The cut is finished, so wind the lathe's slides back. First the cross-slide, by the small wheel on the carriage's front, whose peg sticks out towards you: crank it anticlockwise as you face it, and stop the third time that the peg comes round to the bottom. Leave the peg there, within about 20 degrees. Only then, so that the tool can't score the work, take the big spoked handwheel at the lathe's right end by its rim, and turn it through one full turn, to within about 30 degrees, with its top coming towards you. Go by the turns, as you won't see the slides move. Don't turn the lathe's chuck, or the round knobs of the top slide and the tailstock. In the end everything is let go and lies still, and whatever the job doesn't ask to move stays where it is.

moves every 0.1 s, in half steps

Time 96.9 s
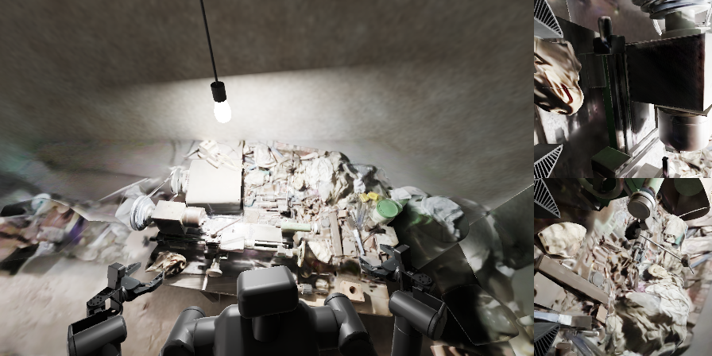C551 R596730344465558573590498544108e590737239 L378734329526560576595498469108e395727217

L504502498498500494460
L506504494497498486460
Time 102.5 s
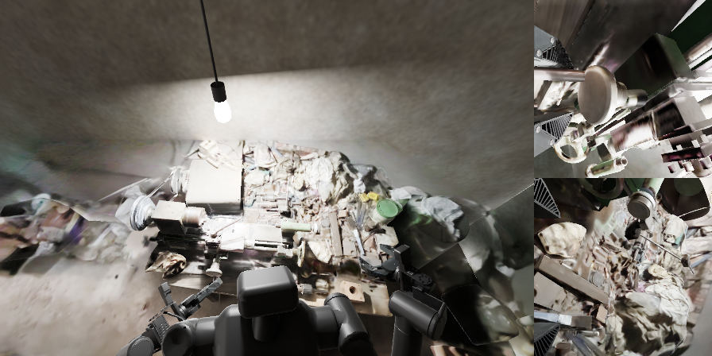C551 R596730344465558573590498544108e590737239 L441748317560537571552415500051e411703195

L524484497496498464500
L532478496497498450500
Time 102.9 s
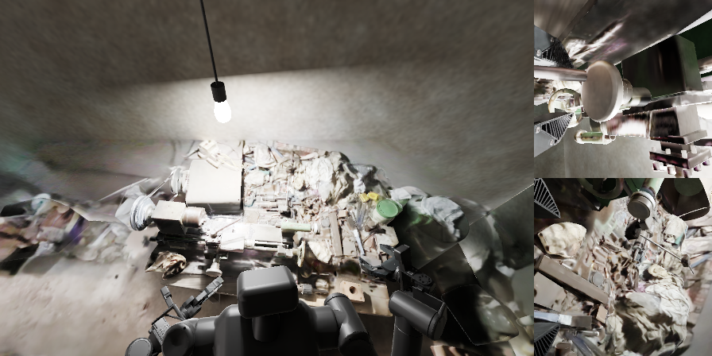C551 R596730344465558573590498544108e590737239 L445744317567519572522403504051e409704197

L526456499499500444500e469504514
L518454499499500444500
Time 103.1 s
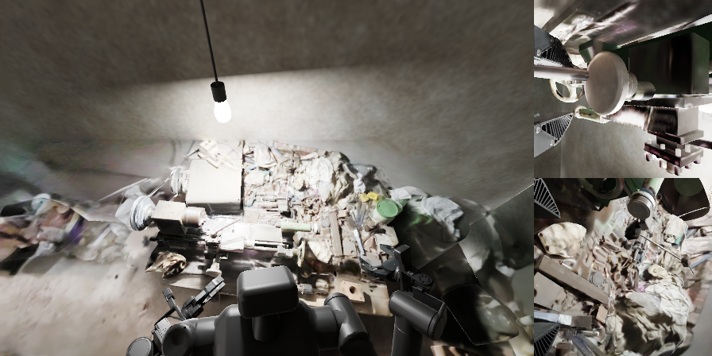C551 R596730344465558573590498544108e590737239 L447740317569506572503400505052e406705198

L508454502497500444500
L502452502497500444500
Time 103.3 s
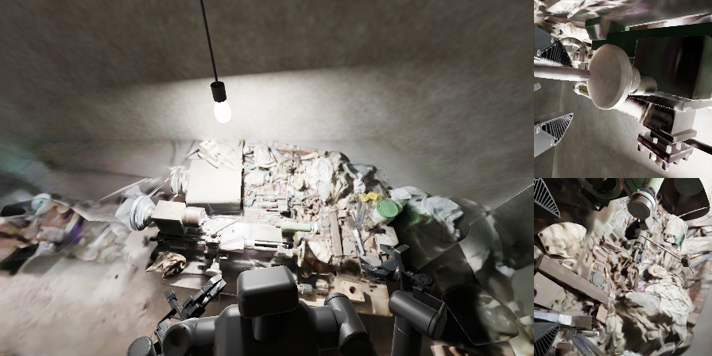C551 R596730344465558573590498544108e590737239 L447736317568493573483402507052e403706200

L490456503499500446500
L482460503499498446500
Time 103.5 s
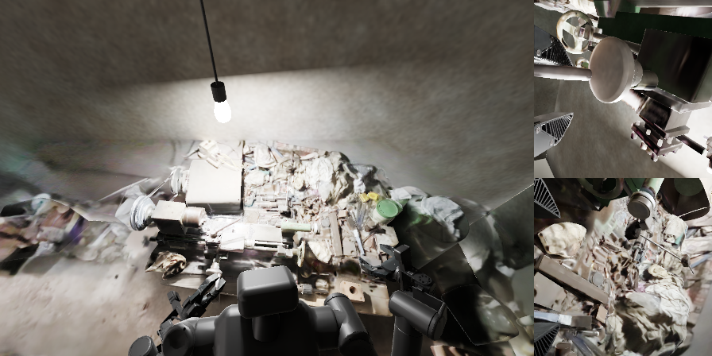C551 R596730344465558573590498544108e590737239 L446732317565481573464407508052e400707202

L468468504497498446500
L458476504497498446500
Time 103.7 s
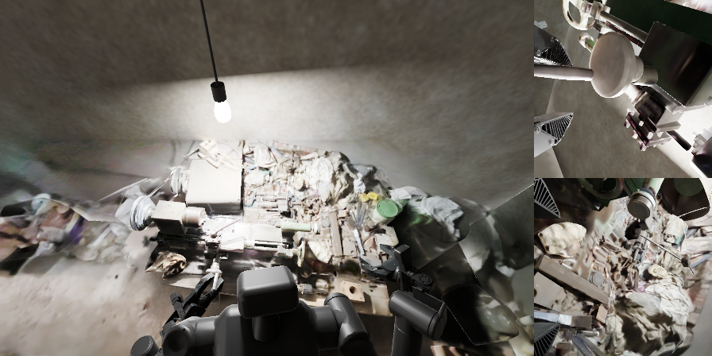C551 R596730344465558573590498544108e590737239 L443729317560470574447416509051e397709204

L450488507497498446500
L446500507495496446500
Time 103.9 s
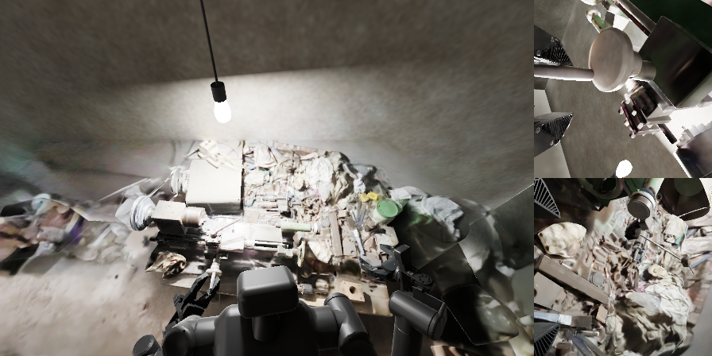C551 R596730344465558573590498544108e590737239 L438728317553459574431428509051e394712208

L456508506496496466500
L468512508499498486500
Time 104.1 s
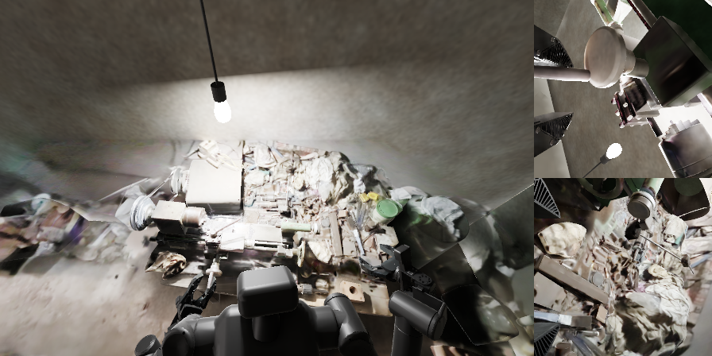C551 R596730344465558573590498544108e590737239 L434729318548455575424435510051e393714210

L490506504503500512500
L506502502504500532500
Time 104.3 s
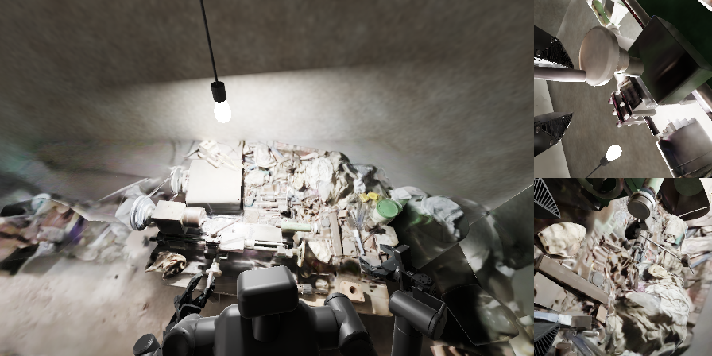C551 R596730344465558573590498544108e590737239 L434730318551458575429430509051e392713210

L522504497505502558500
L528508497506502574500
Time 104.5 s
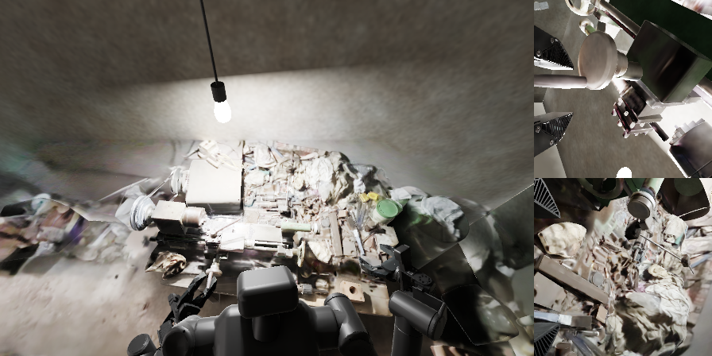C551 R596730344465558573590498544108e590737239 L437732318560470574447416509051e394710207

L522510497508502580500
L520512497508504580500
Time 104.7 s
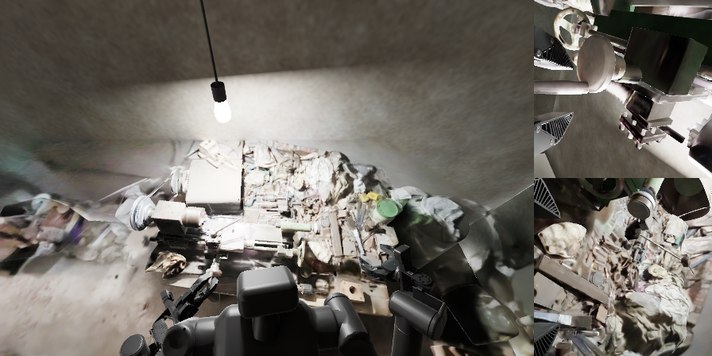C551 R596730344465558573590498544108e590737239 L439734318567487573474404507051e398705203

L514514497508504580500
L510514497508504580500
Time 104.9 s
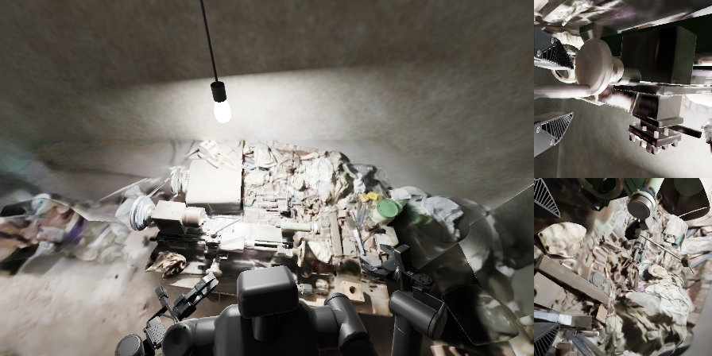C551 R596730344465558573590498544108e590737239 L441736317570506572503400505051e401702200

L502522498508504582500
L498530498508504582500
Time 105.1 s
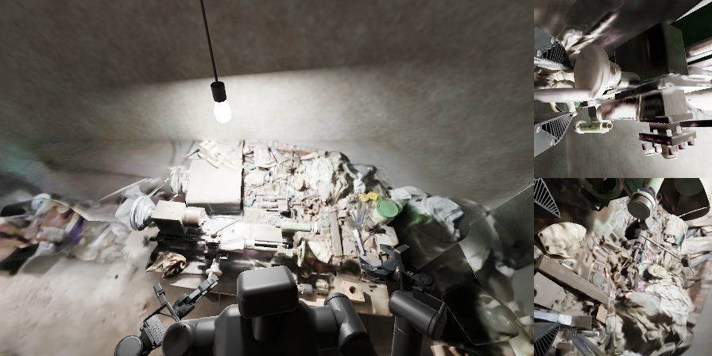C551 R596730344465558573590498544108e590737239 L440739317566525571532405503051e405700197

L494522500507504564500
L494514500504502546500e521486489
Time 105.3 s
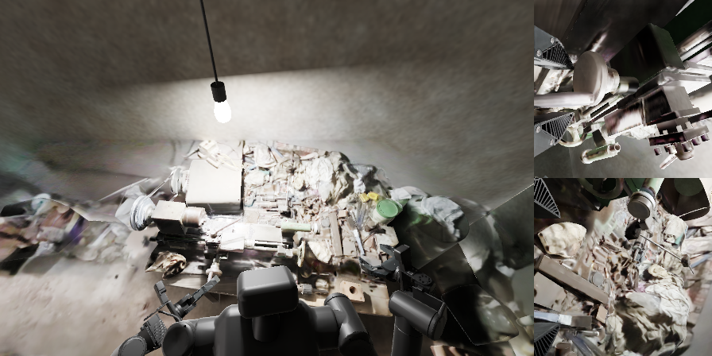C551 R596730344465558573590498544108e590737239 L440742317561536571551414500051e408699196

L486512501501500512500
L484510501499500484500
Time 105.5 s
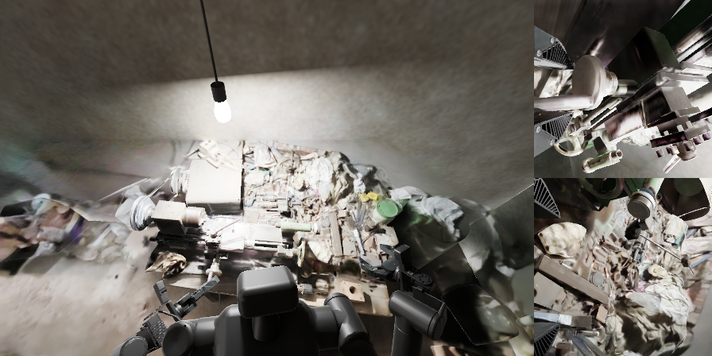C551 R596730344465558573590498544108e590737239 L438742317560537571552415500051e408698196

L478510501496498464500
L478506501496498452500
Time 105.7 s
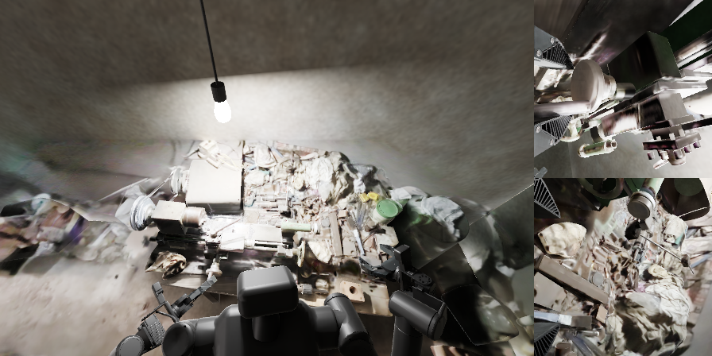C551 R596730344465558573590498544108e590737239 L437742317565527571538407501051e405700198

L474514501495496450500
L474522501493496450500
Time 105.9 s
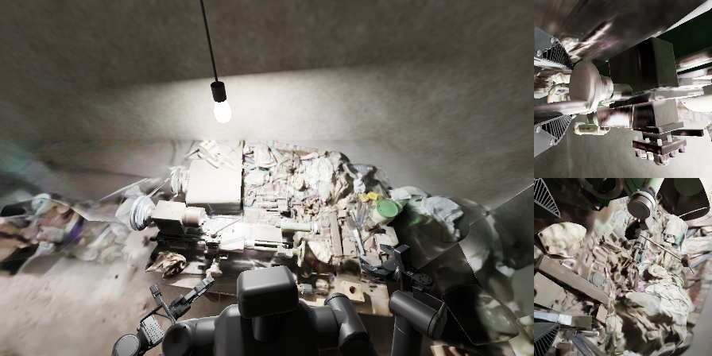C551 R596730344465558573590498544108e590737239 L435742317569514571519402501051e401702200

L480530501493496450500
L484534501493496450500
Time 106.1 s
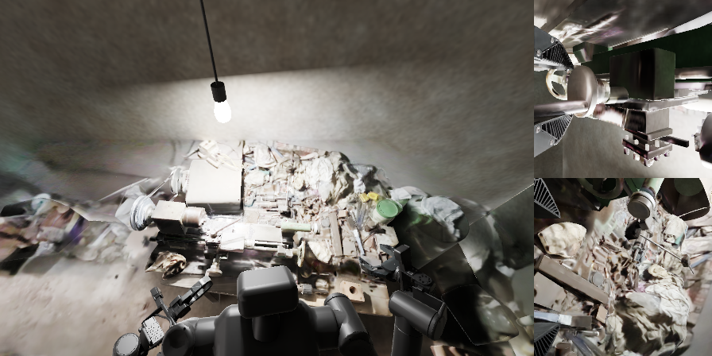C551 R596730344465558573590498544108e590737239 L434743318570501572500400503051e397706203

L492538498491498450500
L498538498492498452500
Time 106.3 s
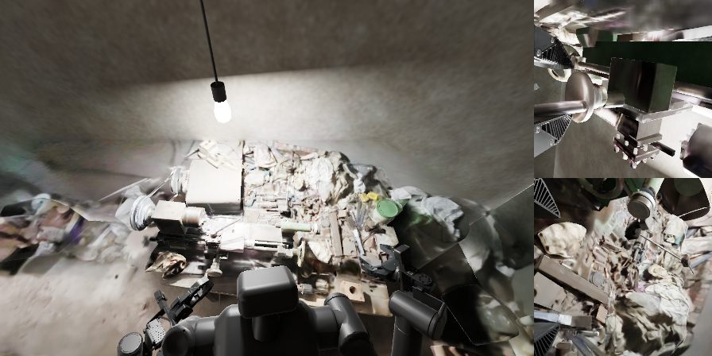C551 R596730344465558573590498544108e590737239 L433746318568490572481402504051e395710206

L510534497492498452500
L520532497493500450500
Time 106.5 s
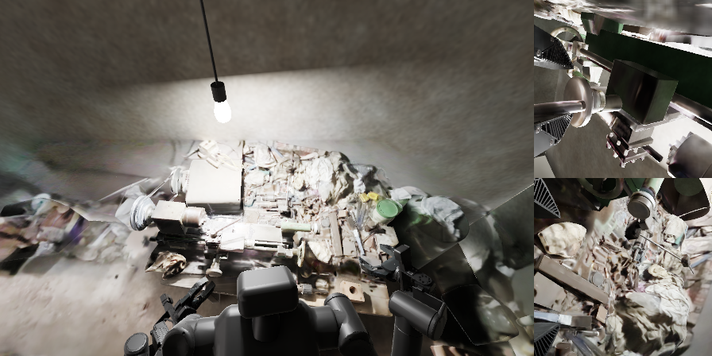C551 R596730344465558573590498544108e590737239 L433748318564479573463407506051e394715209

L532522496493500448500
L542514496493500450500
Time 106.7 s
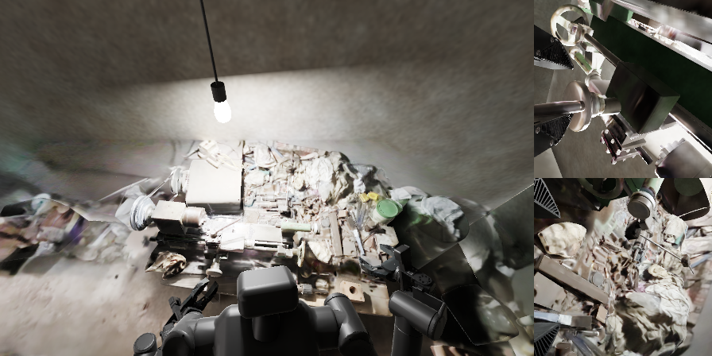C551 R596730344465558573590498544108e590737239 L435749318558468575446416506051e395720212

L548504494495502450500
L552494493495502448500
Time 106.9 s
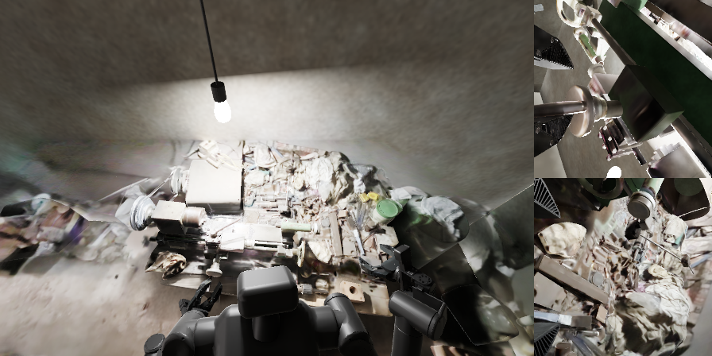C551 R596730344465558573590498544108e590737239 L439749317551459576431428507052e397725213

L544492494496502466500
L536492494497504484500
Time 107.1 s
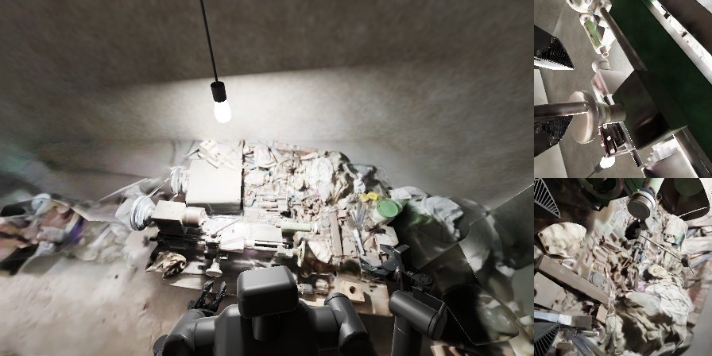C551 R596730344465558573590498544108e590737239 L442748317546455576424435508052e399727213

L520496495501506512500
L508500496504504532500
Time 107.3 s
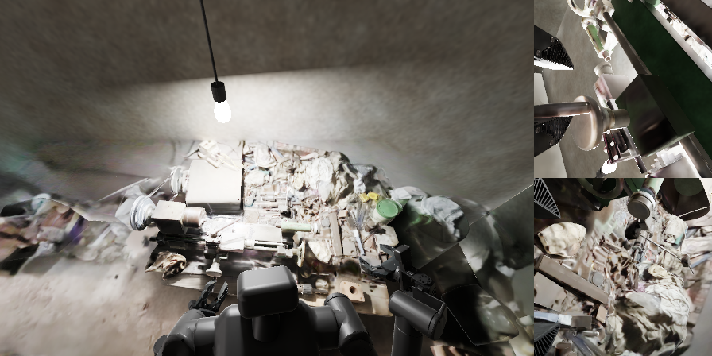C551 R596730344465558573590498544108e590737239 L444748317550458575428431509051e399725212

L492502498505504558500
L484500501506504576500
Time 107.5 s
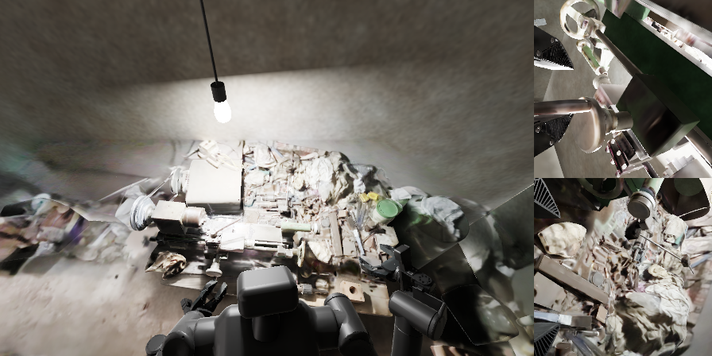C551 R596730344465558573590498544108e590737239 L443749317560470574447416508051e398720210

L482496501508504582500
L486496499508504580500
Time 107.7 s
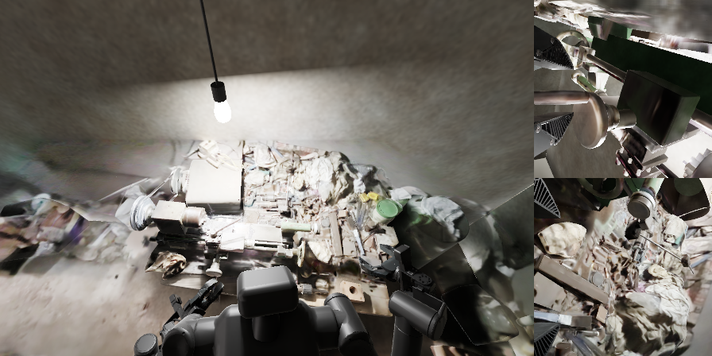C551 R596730344465558573590498544108e590737239 L442750317568487572474404507051e398713206

L488498499508504580500
L490500499508504580500
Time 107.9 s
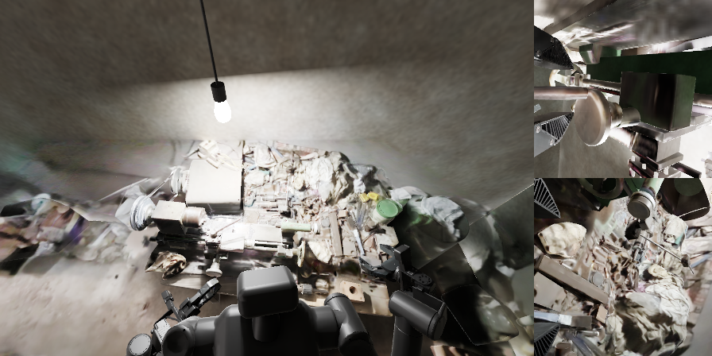C551 R596730344465558573590498544108e590737239 L441750317570506571503400505051e400708202

L494494500508502580500
L498488500506502580500
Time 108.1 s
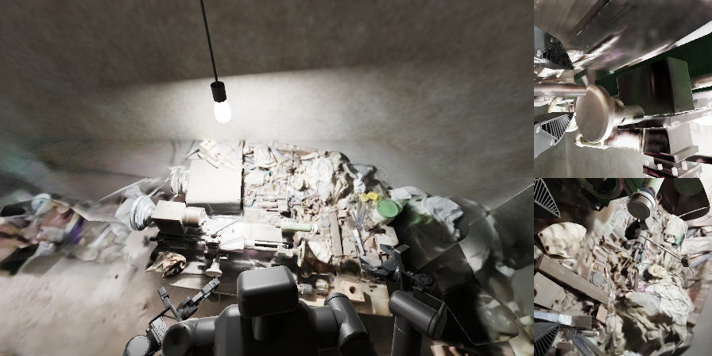C551 R596730344465558573590498544108e590737239 L440750317566524571532405503051e404703199

L502484500505504564500
L504488498504504548500
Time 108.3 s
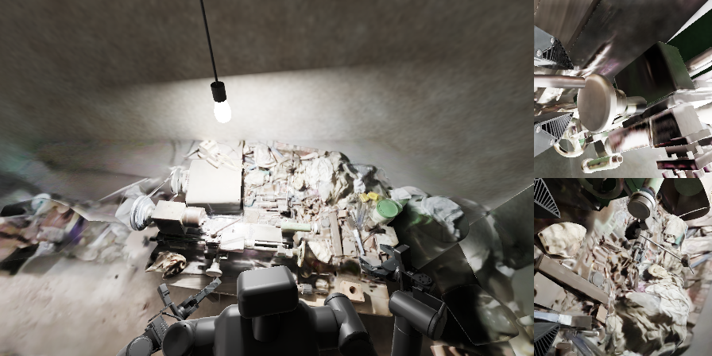C551 R596730344465558573590498544108e590737239 L440749317560537571551414501051e408699196

L502496500503502524500
L500496500502500506500
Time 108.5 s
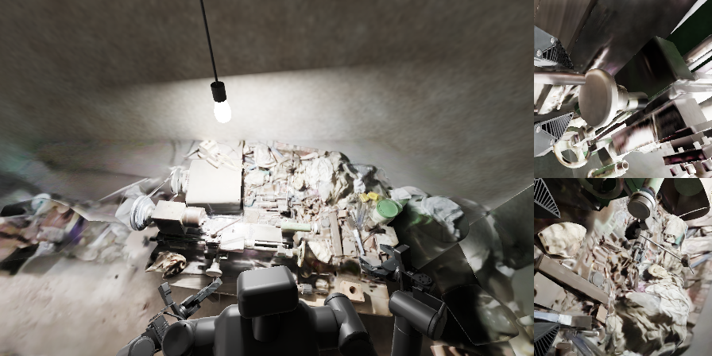C551 R596730344465558573590498544108e590737239 L441749317558540571556417500051e409698195

hold
hold
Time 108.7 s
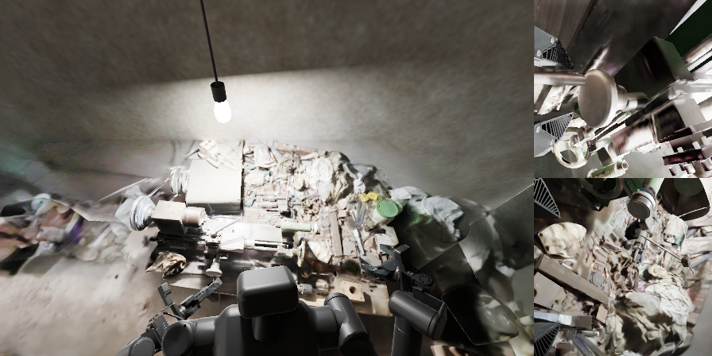C551 R596730344465558573590498544108e590737239 L440749317558540571556417500051e410698195

hold
hold
L510492499499500490500
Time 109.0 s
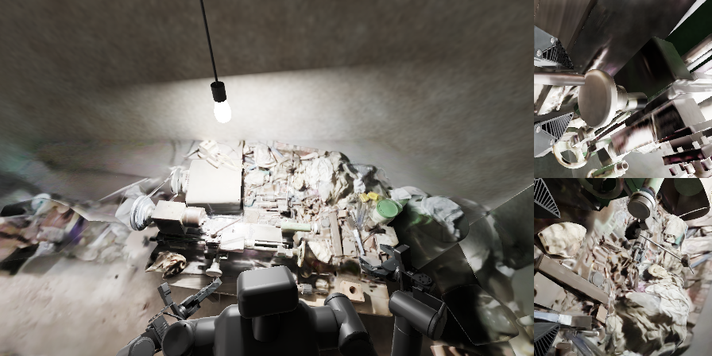C551 R596730344465558573590498544108e590737239 L441748317559539571556417500051e409698195

L520484499499500478500
L526484499496498462500
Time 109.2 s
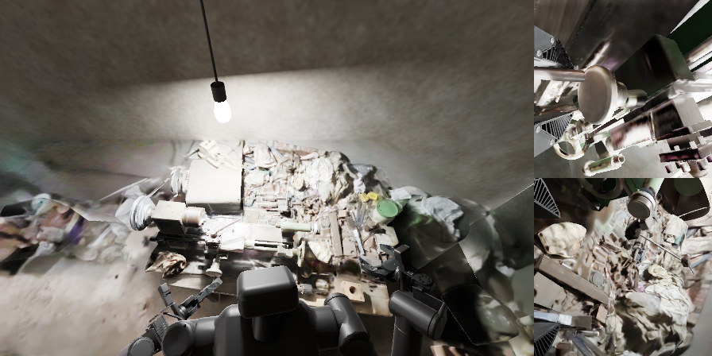C551 R596730344465558573590498544108e590737239 L442747317561535571548412501051e409698195

L534478498495500448500
L536470498497500444500
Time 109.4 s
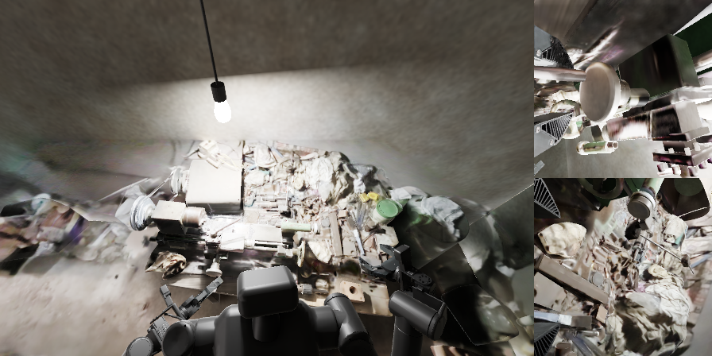C551 R596730344465558573590498544108e590737239 L444745317565524572532405503051e407700197

L532464498497500444500
L524458499497500442500
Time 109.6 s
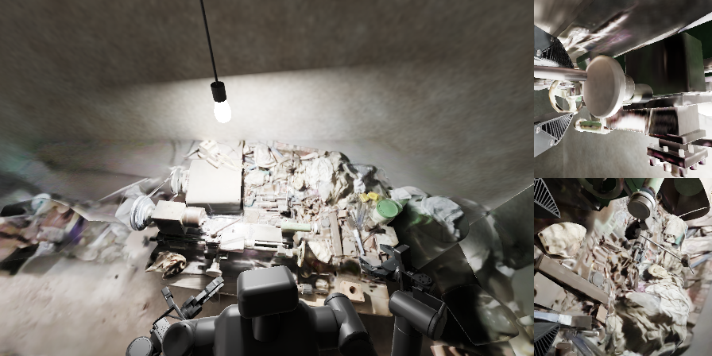C551 R596730344465558573590498544108e590737239 L446742317568512572513401505051e404701198

L518454499497500442500
L510454499497500444500
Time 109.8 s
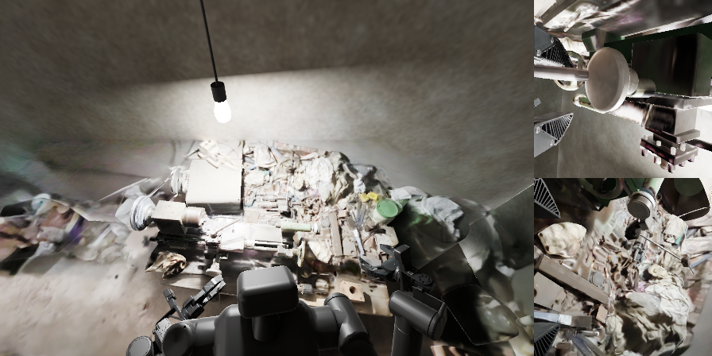C551 R596730344465558573590498544108e590737239 L447738317569500572493400506051e402703200

L504454500497500444500
L492458500497498444500
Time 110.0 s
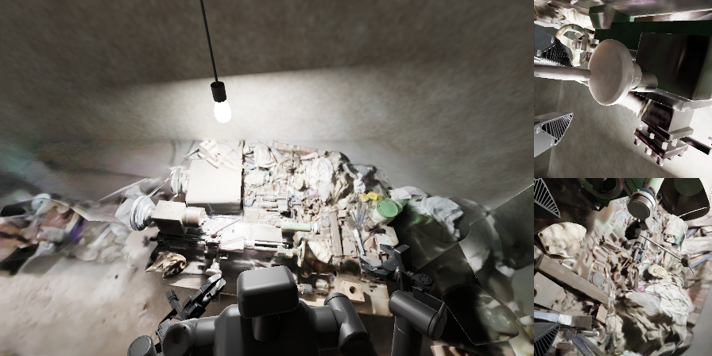C551 R596730344465558573590498544108e590737239 L447734317567487573474404507051e399704201

L482460503497498446500
L468470504497500446500
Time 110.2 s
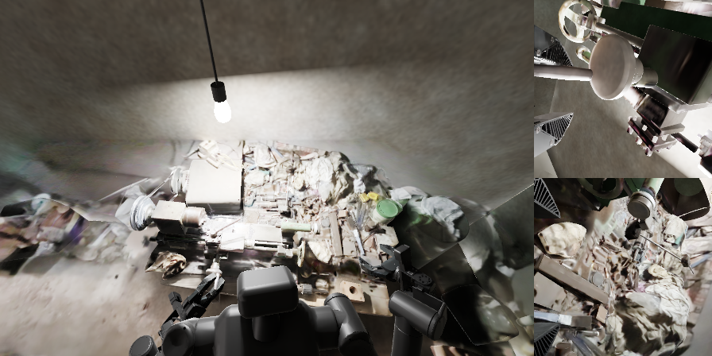C551 R596730344465558573590498544108e590737239 L444731317563476574456411508051e397706204

L458476504499498444500
L450490507497496446500
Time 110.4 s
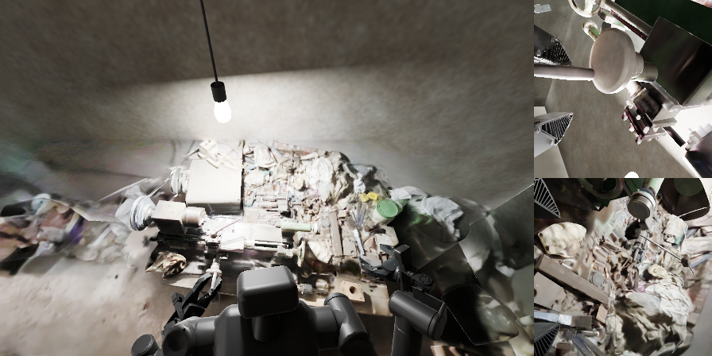C551 R596730344465558573590498544108e590737239 L440728317557464574439421509051e394709207

L446500507495496446500
L456508506496498466500
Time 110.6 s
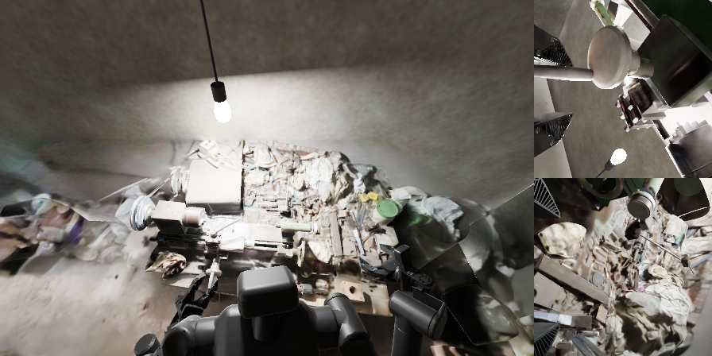C551 R596730344465558573590498544108e590737239 L436728318550456575427433509051e391712210

L468512508497498484500
L490508504501498512500
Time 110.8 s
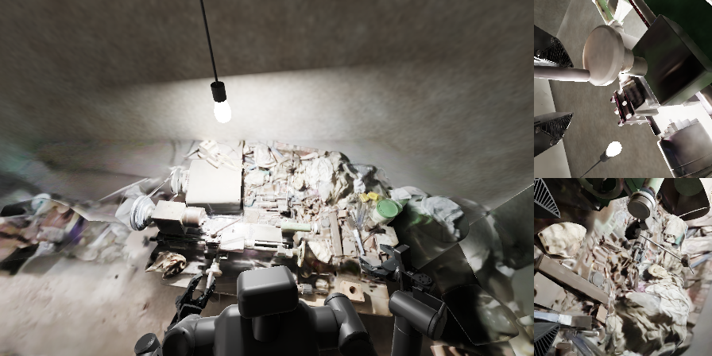C551 R596730344465558573590498544108e590737239 L434729318549456575425434509051e390712211

L506506502504500532500
L520506497505502556500
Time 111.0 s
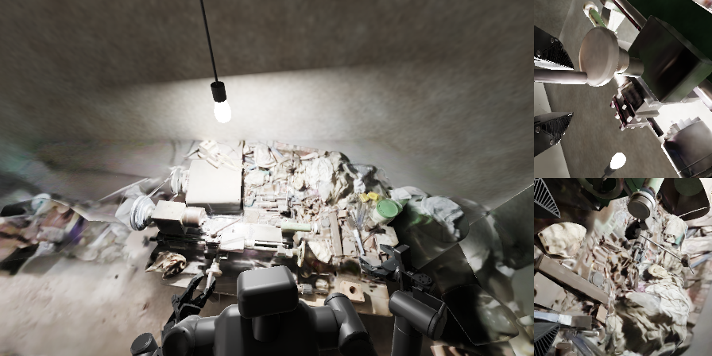C551 R596730344465558573590498544108e590737239 L435731318555463574436423509051e391710209

L526510497506502574500
L522512497506504580500e522444463
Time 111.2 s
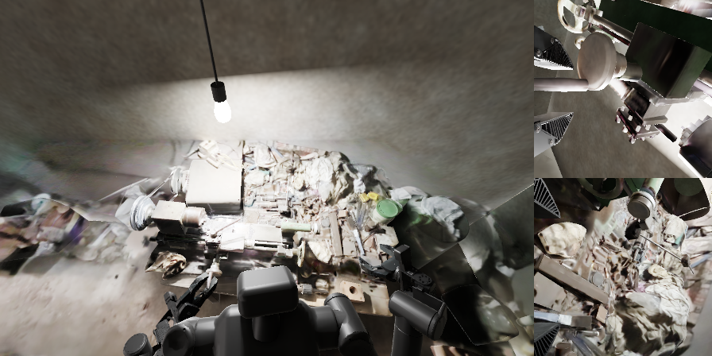C551 R596730344465558573590498544108e590737239 L438732318565478573460408508051e394705205

L518514497506504580500e526448467
L514514497508504580500
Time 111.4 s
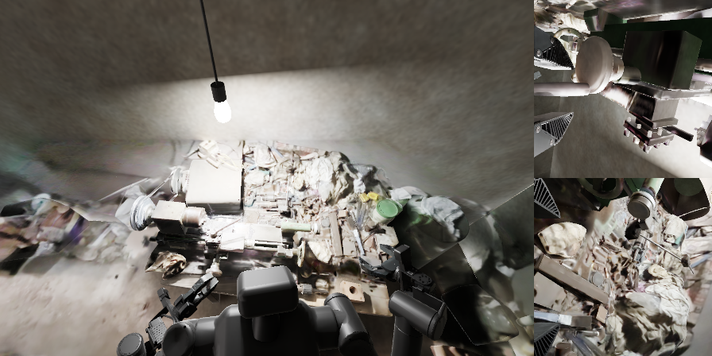C551 R596730344465558573590498544108e590737239 L440735318570497572489401506051e397701202

L512516497508504578500
L504522498508504578500
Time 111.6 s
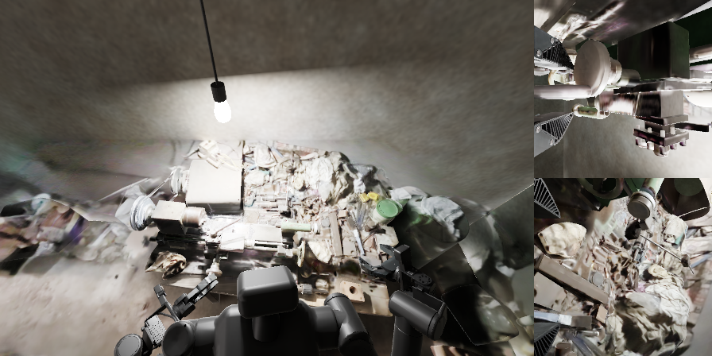C551 R596730344465558573590498544108e590737239 L441737317569515571518402504051e401697199

L498528498508504580500
L494522498505502562500
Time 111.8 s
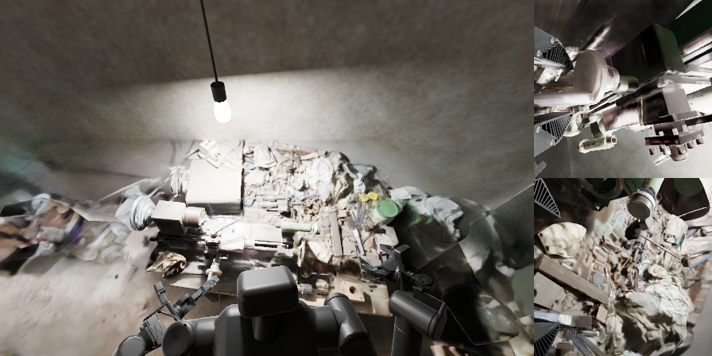C551 R596730344465558573590498544108e590737239 L440741317563532571544410501051e406696196

L494514500504502544500
L488514501501500514500
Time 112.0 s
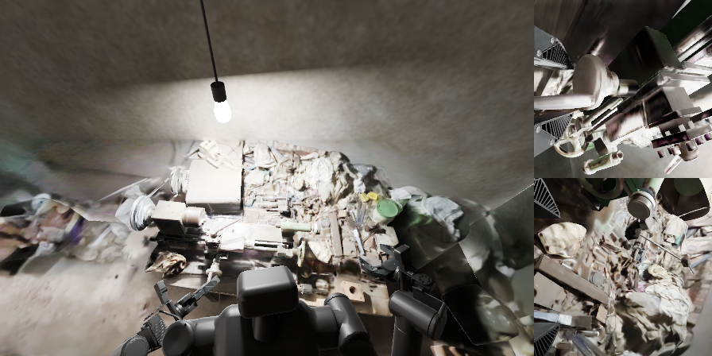C551 R596730344465558573590498544108e590737239 L439742317559539571555416500051e408695195

L484508501499500486500
L478508501498498464500
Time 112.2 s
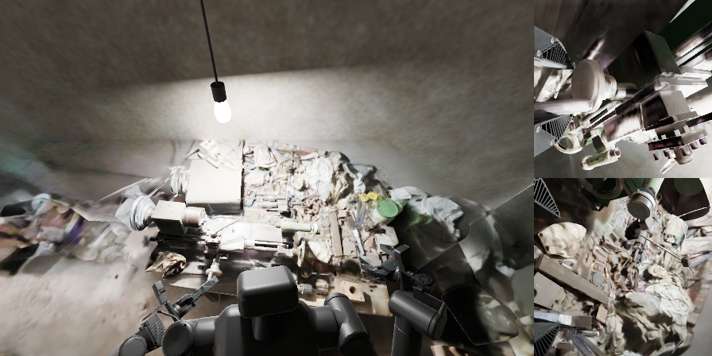C551 R596730344465558573590498544108e590737239 L438742317562534571548412500051e406696196

L478506501496498454500
L478514501494498452500
